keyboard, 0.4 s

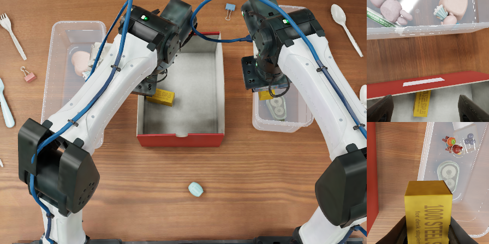R 175 738 326, 11 99 11, 99 -12 11, 29. L -111 731 342, -37 90 21, 10 -19 98, 58. Camera 906, 0 95 31, 100 0 0

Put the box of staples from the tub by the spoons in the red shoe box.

R> a57 s12 i1 q2 l1 x29 L> a56 f1 s18 k3 q7
